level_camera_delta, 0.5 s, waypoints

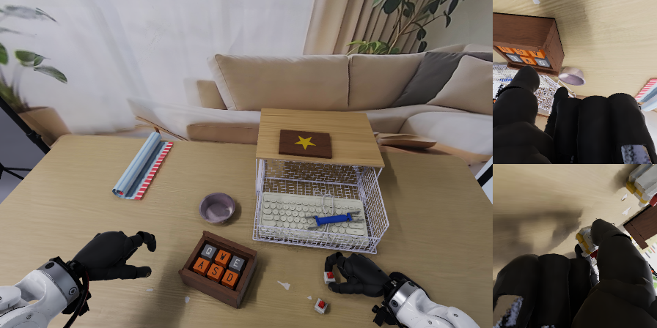R 208 694 270, -89 45 -1, -3 -8 -100, 18, tips 6 -131 205, 12 -152 196, -20 -127 106, -7 -125 94, 13 -116 90. L -223 569 262, 71 71 3, -3 -1 100, 36, tips -22 131 208, -3 173 204, -19 130 106, -5 129 94, 12 123 88. Camera 719, 0 72 70, 100 1 0

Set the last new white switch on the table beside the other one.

R500508500501501501516t500500500r500500500 L500500500500500500499t500500500i500500500
